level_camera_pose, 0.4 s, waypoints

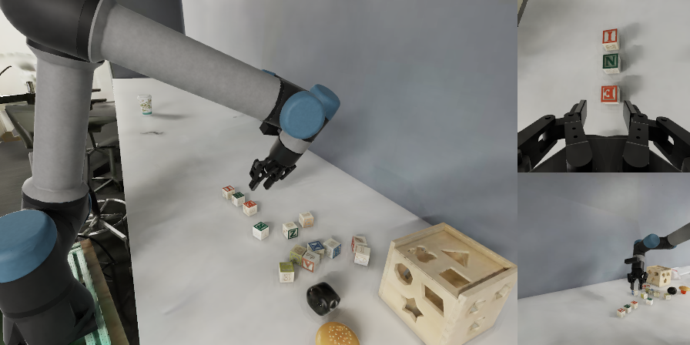R 5 388 702, -48 85 21, 75 28 59, 44. Camera 495, 0 45 89, 100 0 0
R501597426452585521575528559044

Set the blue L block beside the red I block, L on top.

R505592425455589496575540553044
